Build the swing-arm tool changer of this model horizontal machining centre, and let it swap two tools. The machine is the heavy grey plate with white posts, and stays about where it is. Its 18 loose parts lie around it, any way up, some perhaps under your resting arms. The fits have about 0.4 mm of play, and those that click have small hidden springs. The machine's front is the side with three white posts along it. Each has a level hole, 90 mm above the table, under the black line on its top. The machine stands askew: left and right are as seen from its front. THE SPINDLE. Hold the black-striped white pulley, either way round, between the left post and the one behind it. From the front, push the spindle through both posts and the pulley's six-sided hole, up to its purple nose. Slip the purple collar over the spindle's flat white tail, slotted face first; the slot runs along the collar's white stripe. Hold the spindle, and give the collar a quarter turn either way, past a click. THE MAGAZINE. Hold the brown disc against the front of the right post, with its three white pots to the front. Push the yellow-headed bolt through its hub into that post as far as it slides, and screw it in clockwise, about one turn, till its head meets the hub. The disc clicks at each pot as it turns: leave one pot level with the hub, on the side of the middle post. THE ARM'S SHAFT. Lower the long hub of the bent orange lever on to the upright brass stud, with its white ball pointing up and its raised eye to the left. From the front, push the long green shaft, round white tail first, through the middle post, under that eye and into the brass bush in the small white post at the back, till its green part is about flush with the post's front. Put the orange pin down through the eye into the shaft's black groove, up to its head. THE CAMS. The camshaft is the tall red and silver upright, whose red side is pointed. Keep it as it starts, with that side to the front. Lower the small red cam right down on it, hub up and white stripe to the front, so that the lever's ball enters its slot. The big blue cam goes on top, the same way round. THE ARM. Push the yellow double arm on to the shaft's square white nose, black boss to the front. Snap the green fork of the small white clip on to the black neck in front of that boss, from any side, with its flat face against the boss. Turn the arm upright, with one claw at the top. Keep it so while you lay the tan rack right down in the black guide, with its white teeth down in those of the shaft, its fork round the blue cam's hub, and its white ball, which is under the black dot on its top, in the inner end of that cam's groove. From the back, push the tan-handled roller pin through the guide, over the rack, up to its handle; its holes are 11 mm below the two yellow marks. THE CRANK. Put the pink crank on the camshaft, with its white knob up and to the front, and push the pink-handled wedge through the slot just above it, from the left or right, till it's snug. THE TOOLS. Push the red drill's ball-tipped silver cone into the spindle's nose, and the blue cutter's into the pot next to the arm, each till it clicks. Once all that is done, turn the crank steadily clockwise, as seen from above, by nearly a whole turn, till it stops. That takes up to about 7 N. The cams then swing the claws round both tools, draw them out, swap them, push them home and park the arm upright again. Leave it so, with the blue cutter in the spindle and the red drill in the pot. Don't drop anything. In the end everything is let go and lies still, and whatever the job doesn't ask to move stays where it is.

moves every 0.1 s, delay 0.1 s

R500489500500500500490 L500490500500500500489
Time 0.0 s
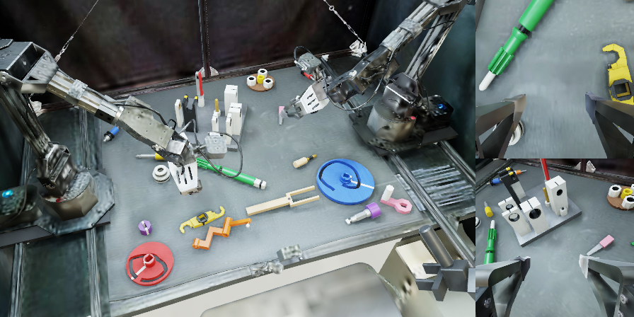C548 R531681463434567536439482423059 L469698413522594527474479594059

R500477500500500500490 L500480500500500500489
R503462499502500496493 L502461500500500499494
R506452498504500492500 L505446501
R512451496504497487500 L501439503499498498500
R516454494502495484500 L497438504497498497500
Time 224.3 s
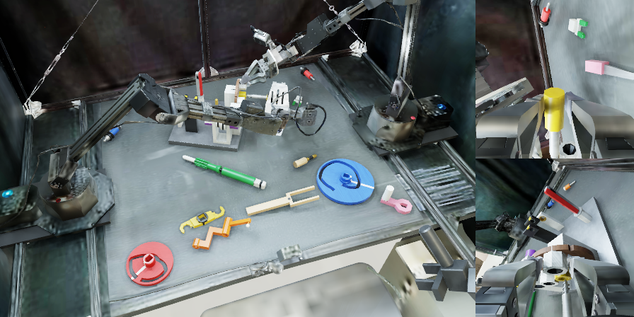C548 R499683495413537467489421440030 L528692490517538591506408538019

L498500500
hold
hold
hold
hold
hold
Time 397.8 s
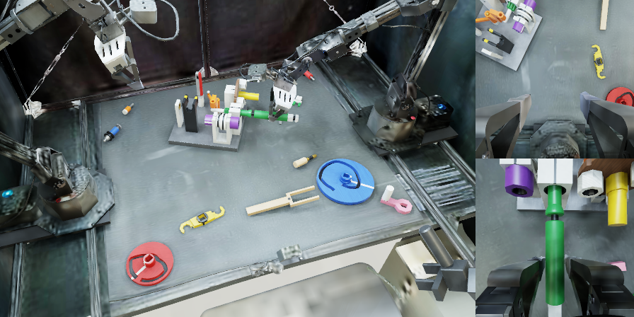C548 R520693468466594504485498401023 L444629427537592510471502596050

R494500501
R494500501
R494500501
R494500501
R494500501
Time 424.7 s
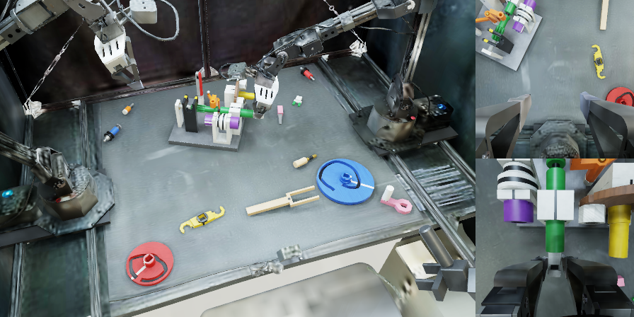C548 R511693469475597502484498401016 L444629427537592510471502596050

hold
hold
hold
R499500501
hold
R498500501
R497499501
R497499501
R498500502
R499500502
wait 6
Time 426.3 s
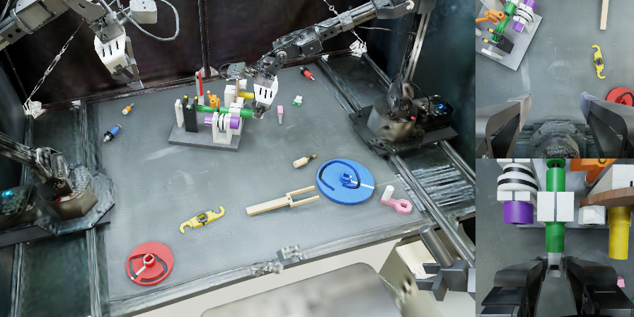C548 R510693469475597502484498401016 L444629427537592510471502596050

hold
R498499501
R496499502
R494499503
R493499503500501501490
R496499502
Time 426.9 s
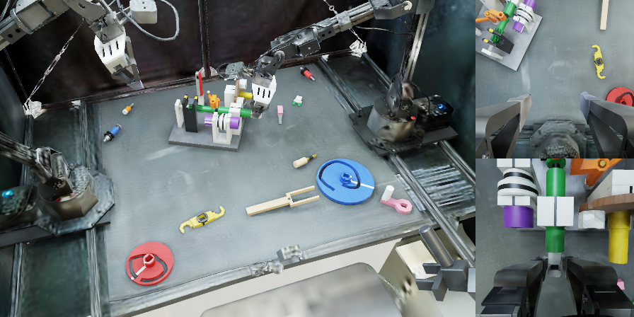C548 R509693470475597502484498401016 L444629427537592510471502596050

R497499502
R498499502
R499499502
R499499502
R499499502
R499499502
R499499502
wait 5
R499499501
R498500501
R498501501
R497501501
R498501501
R498500501
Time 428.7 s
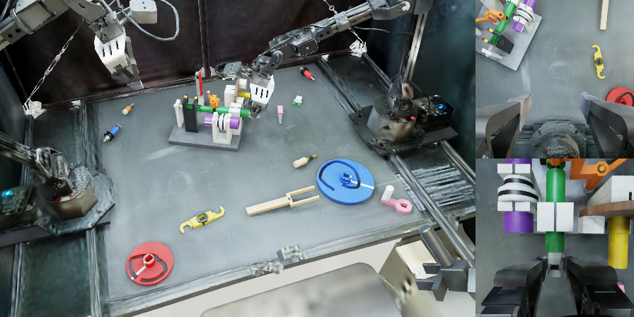C548 R508693470474596502484497401016 L444629427537592510471502596050

hold
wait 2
R498501501
R496500501
R495500502
R495500502
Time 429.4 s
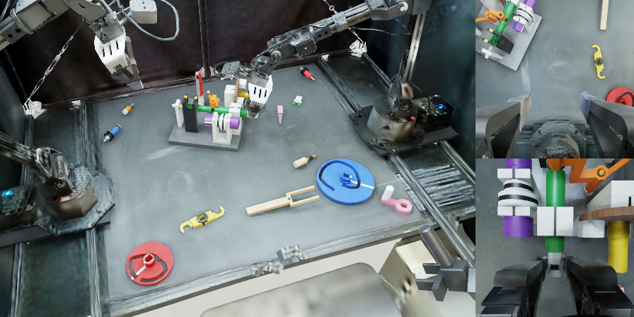C548 R506693470474596502484498401016 L444629427537592510471502596050

R497500502
hold
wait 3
R499501501
R498502501
R498502500
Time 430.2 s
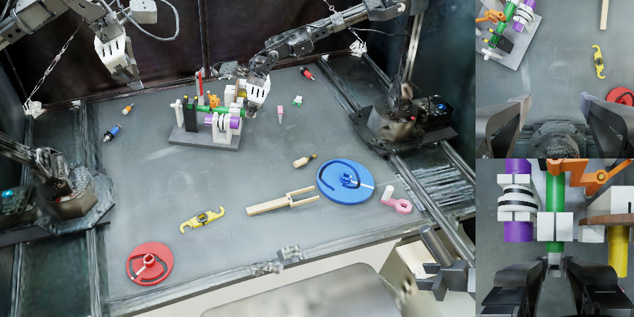C548 R505693470474596502484497401016 L444629427537592510471502596050

R500502501
R500502500
R500502500
R501503500
R501502500
R501502500
R501502500
R501502500
R501502500
R502501500
R502501500
R502502500
R502502500
R502501500
R502501500
R502502500
R502502500
R502502500
R502501500
hold
R501502500
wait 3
R500501500
R499501500
R498501500
R497502501
R500500500
R500500500
hold
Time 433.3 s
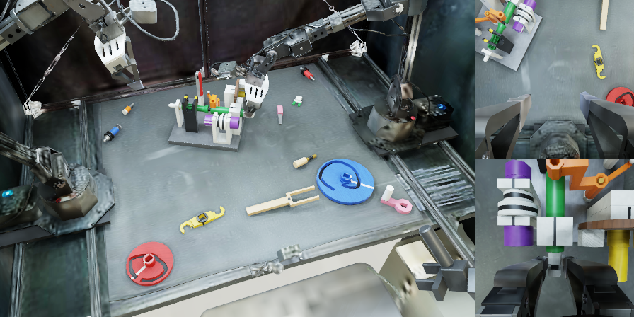C548 R504693471473596502484497401016 L444629427537592510471502596050

hold
R500501500
R499501500
R498502500
R497502500
R498502500
R498501500
R500500500
R500500500
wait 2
R499500500
R498500500
R497500500
R497500500
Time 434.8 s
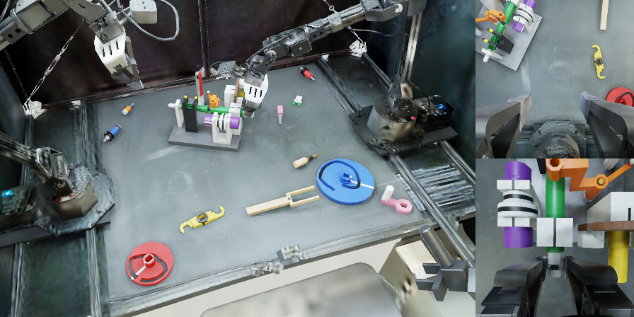C548 R503693471474596502484498401016 L444629427537592510471502596050

R497500501
hold
hold
hold
hold
R498500500
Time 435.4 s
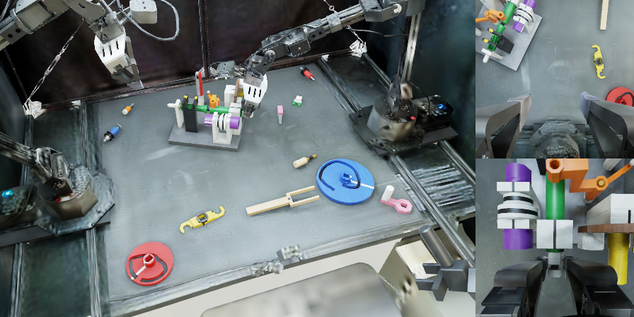C548 R503693471474596502484498401016 L444629427537592510471502596050

R497499501
R498499501
hold
hold
hold
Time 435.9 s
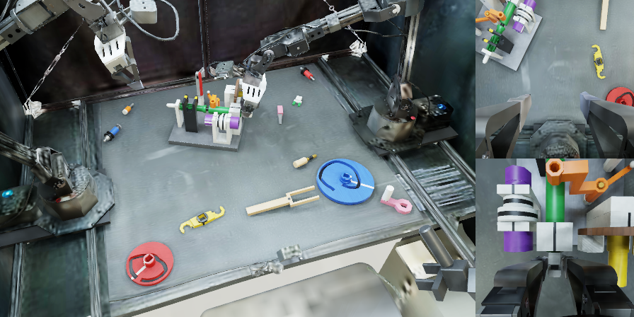C548 R502693471474597502484498401016 L444629427537592510471502596049

R499499500500499500514 L496508508500498501494
R499499500500499500514 L493515516501495501494
R500500500500500500512 L489523525500492501494
L486527530500489502500
L485528531499488502500
L485528530499489502500
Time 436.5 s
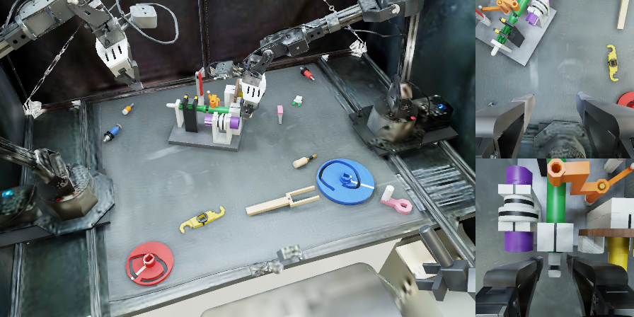C548 R502693471474597502485498401028 L439639438533593514459501591042

L484529529499489501500
L484529529499489501500
R500497500 L484528529499489501500
R501494499 L484529529499488501500
R502491499 L484529529498489502500
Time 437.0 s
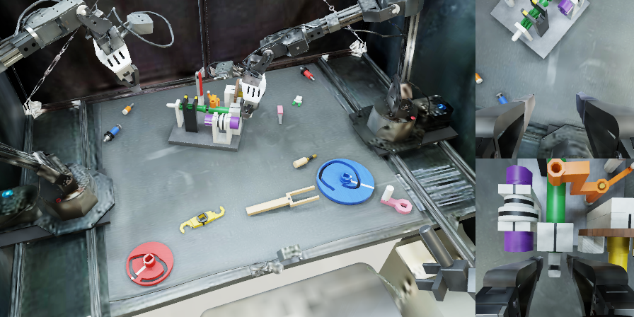C548 R503693471475597502485498401028 L433649449530594518446501584042

R502488499 L484530529498489502500
R501484499 L483530529498489501500
R501483499 L483529528499489501500
R501482499 L483529529499488501500
R501483499 L483529528499488501500
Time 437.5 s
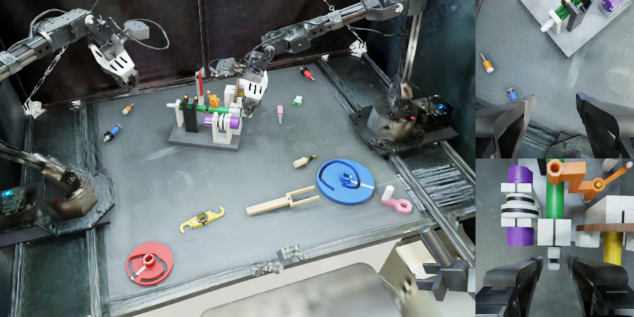C548 R504689471475597502485498401028 L426662462524595521433501574042

R501483498 L483529529498489501500
R502484498 L482528529499489501500
R501483498 L482529528499489501500
R501484498 L482528528499489501500
R509477495500498502500 L482528528499489501500
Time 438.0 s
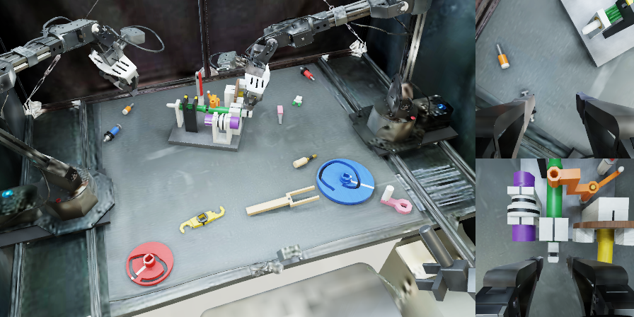C548 R505683471475597502485498401028 L419675476519596523421501561042

R519471493500495503500 L481528529498488501500
R525467492500494503500 L481528528498488501500
R530470490500493501500 L482527528499487501500
R530472489500492501500 L482525530500488501500
R530473488499492501500 L483523530500488501500
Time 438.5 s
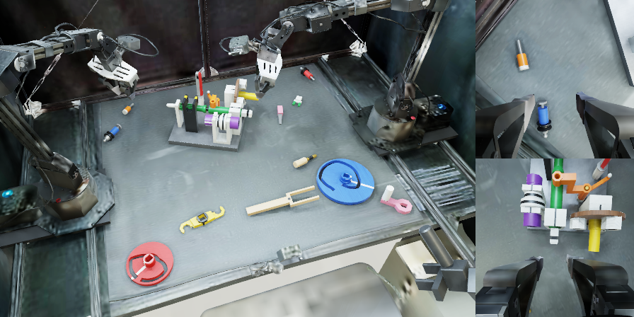C548 R513671470471596500491498400028 L412688487513597522412501548042

R531474488499492501500 L483523530500489500500
R532474488500492500500 L483524529501489500500
R530476488500492500500 L484523527501490500500
R530476488500492500500 L489517520501492500500
R531476489500492500500 L493511514502495500500
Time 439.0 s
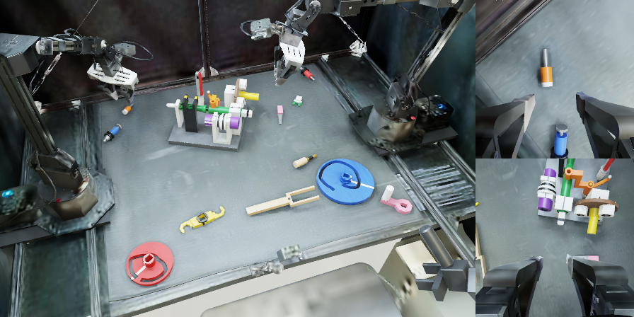C548 R525657466468595497501497400028 L406700497509597521406501535042

R530478489500492500500 L496507509502497500500
R530478489500491500500 L496504507
R531477489500491500500 L497502504
R529477489500491500500 L497501503
R528476489500491500500 L497501502
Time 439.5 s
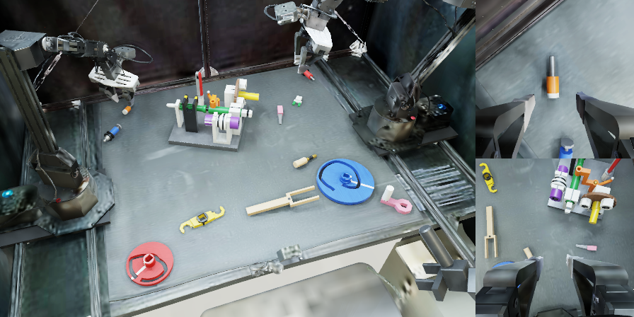C548 R540645463466594493513497401028 L406703499509597522406501534042

R527474490500491501500 L497501501
R526475490500492501500 L497500500
R516485492500494500500 L497499500
R513488493500494500500 L497499499
R512488493500494500500 L497499499
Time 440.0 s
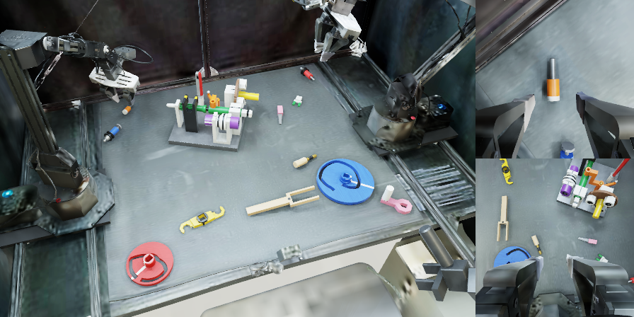C548 R548637461465593491520498402028 L406704500509597523406501534042

R513487493500495500500 L497499499
R510490493500495500500 L497498499
R507492494500496500500 L497498499
R505494494500496499500 L497498500
R504496495500496499500 L497498499
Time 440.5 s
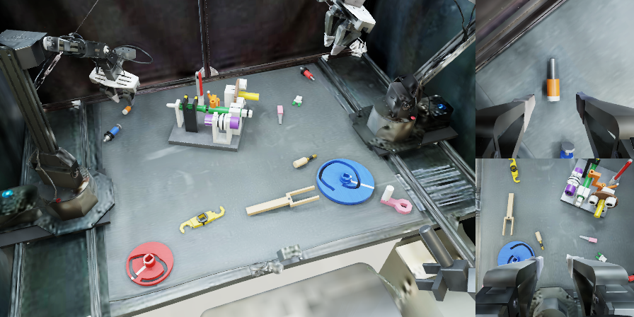C548 R553631460464593489524498403028 L406704499509597523406501534042

R503497495500496499500 L497498499
R502499496 L497498499
R501499495 L497498499
R502498495 L497498499
R501498495 L497498500
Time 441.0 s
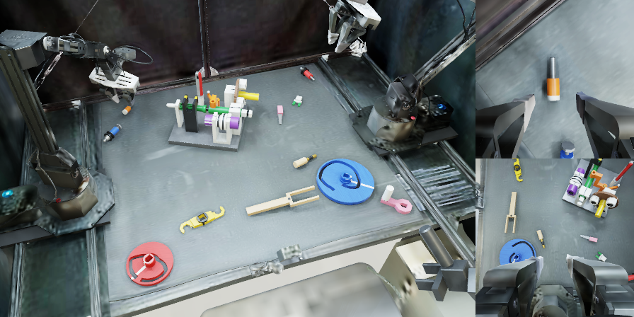C548 R555630459464592488527498404028 L405704499509597522406501533042

R501499496500497499500 L498497501
R500499496 L499497501
R499501497 L500497501
R498502497 L500497501
R498502497 L500497501
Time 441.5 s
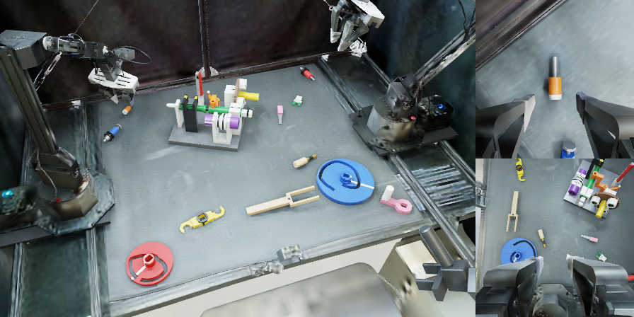C548 R556629459463592488528498404028 L405704499509597523406501533042

R498502497 L500498501
R498502497
R498502497
R498502497
R499502498
R499501499
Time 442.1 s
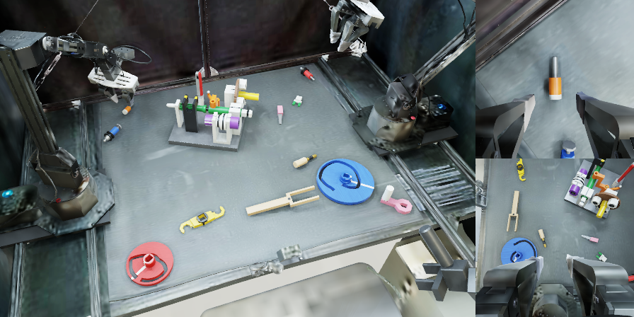C548 R556629459464592488528498404028 L405704499509597523406501533042

R499501499
R499501499
R498501498
R499502499
R499501499
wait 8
L500504500
L500507501
L500512501
L500517499
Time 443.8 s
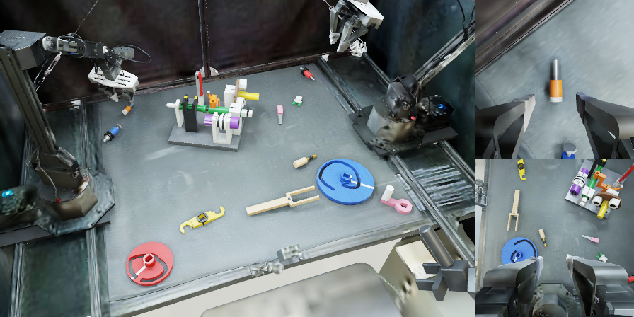C548 R555629458465593488529498404028 L405705501509596525405501533042

L500518498
L500517497
L500515497
L500514497
L500513497
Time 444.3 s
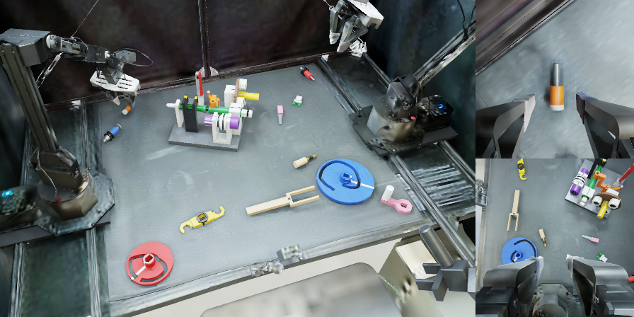C548 R555629458465593488529498404028 L405708501509596525405500533042

L500510497
L500510496
L500511497
L500510497
L500509497
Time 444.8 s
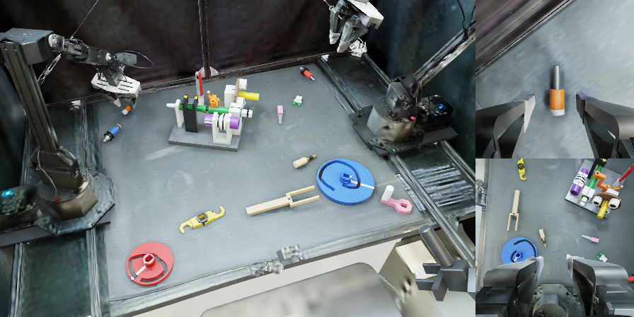C548 R555629458465593488529498404028 L405710502509596525405501532042

L500508496
L500507496
L500507496
L500506495
L500506495
L500506495
L500506496
L500506496
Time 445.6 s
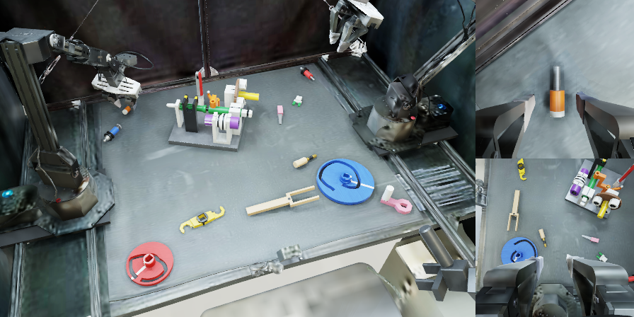C548 R555629458465593488529498404028 L405711502509597525405501532042

L500505497
L500504497
L500504497
L500503498
L500503498
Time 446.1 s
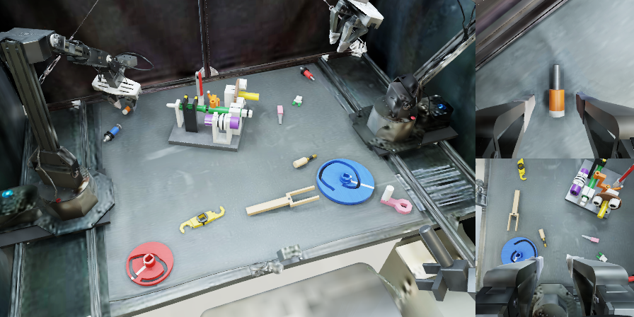C548 R555629458465593488529498404028 L405712501509597524405501532042

L500503498
L500502498
L500502498
L500502499
L500502499
L500502499
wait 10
L500500500499499500460
L500500500500499500460
L500499500500499500472
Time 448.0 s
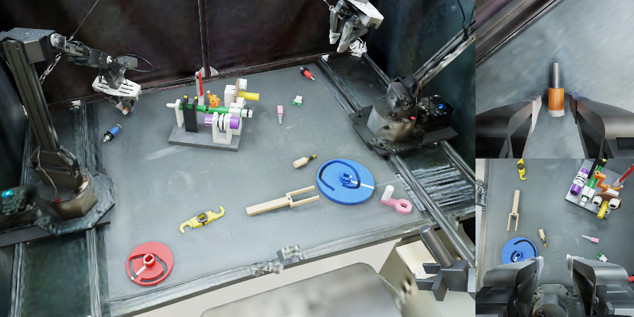C548 R555629458465593488529498404028 L405713501509597523406501533016

L501499501500499500486
L501499501500500500486
L501499500500500500486
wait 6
L500493501
L501487501
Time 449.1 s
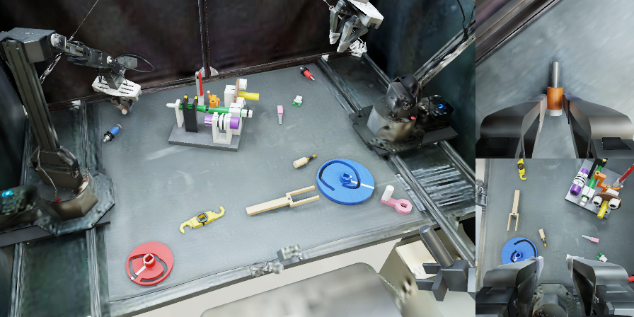C548 R555629458465593488529498404028 L405713500509597522405501533015

L501475502
L501465505
L501467505
L502472506
L502480505
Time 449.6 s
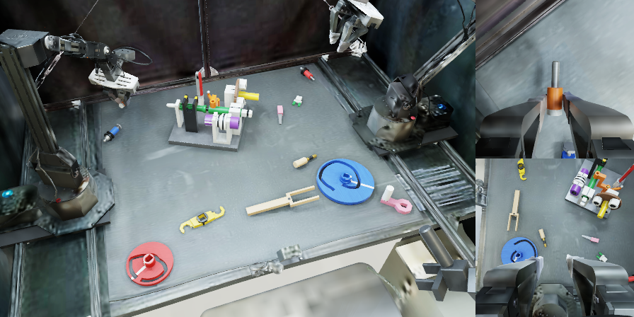C548 R555629458465593488529498404028 L405703499508597521405501532015

L502483505
L502487505
L502489505
L502491505
L502492505
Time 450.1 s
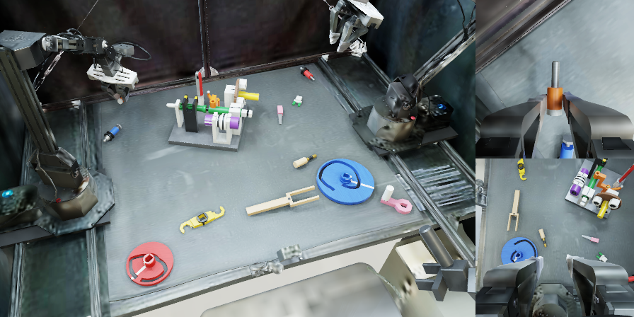C548 R555629458465593488529498404028 L405701499508598521405501532015

L502493505
L502493505
L502493505
L502493505
L502495503
L501497502
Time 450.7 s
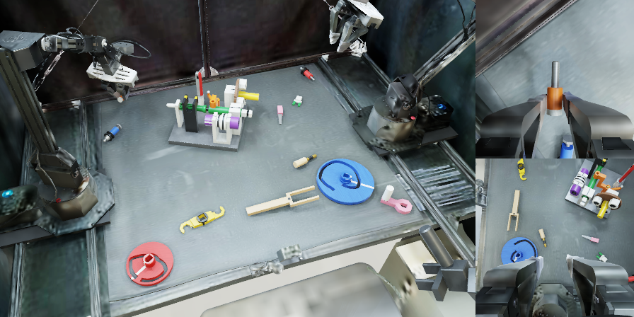C548 R555629458465593488529498404028 L405699500508597522405501532015

L501498501
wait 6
L505489500499497498490
L508479498497494496490
L515462496495490493490
L520450496493488491490
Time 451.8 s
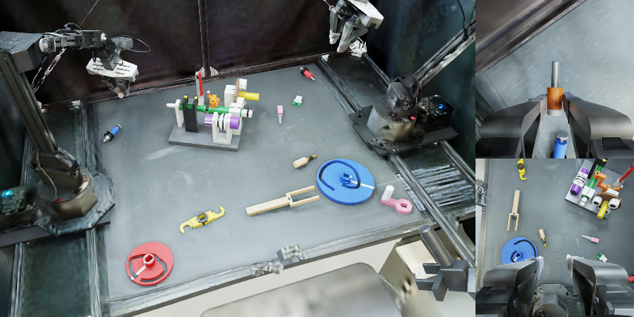C548 R555629458465593488529498404028 L408690500512597519403507523015

L524447493492488490490
L525449492491488489490
L527459490489488489490
L528467489488489488490
L529479489487489488490
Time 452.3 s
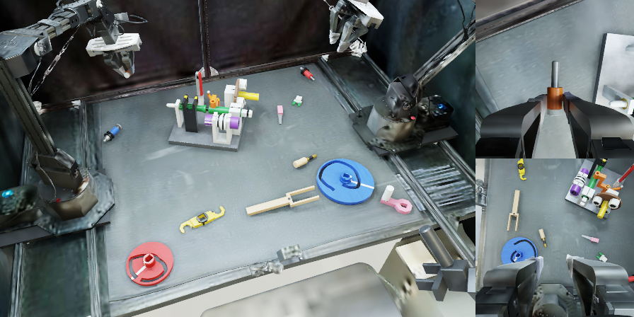C548 R555629458465593488529498404028 L418672496524597510403523504015

L530489489486489488490
L531497490485488488490
L533501489484488488490
L533503490484488488490
L532503490483489489490
